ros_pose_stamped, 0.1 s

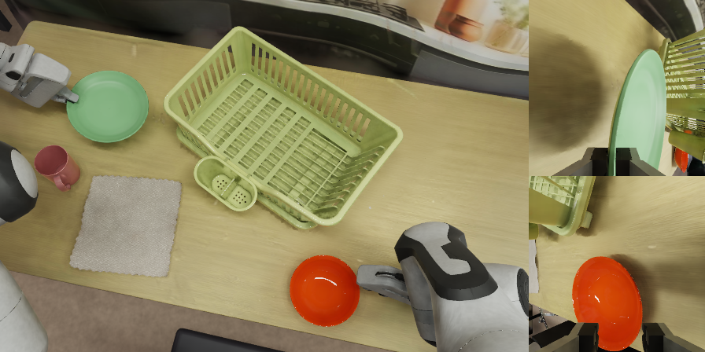R 316 -229 124, 0 57 -82, -1 -82 -57, 31. L 581 507 142, 3 -73 -68, 1 -68 73, 5. Camera 154 -38 1016, 36 8 -93, 22 -98 0
right_pose: {position: {x: 0.3159, y: -0.2288, z: 0.1244}, orientation: {x: -0.954, y: 0.005, z: 0.001, w: 0.299}}
right_gripper: {position: 0.0310}
left_pose: {position: {x: 0.5809, y: 0.5073, z: 0.1419}, orientation: {x: 0.916, y: 0.010, z: 0.013, w: 0.401}}
left_gripper: {position: 0.0052}

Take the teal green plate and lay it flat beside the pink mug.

right_pose: {position: {x: 0.3041, y: -0.2439, z: 0.1050}, orientation: {x: -0.959, y: -0.003, z: 0.003, w: 0.283}}
right_gripper: {position: 0.0333}
left_pose: {position: {x: 0.5849, y: 0.5267, z: 0.0790}, orientation: {x: 0.940, y: 0.002, z: -0.003, w: 0.342}}
left_gripper: {position: 0.0000}
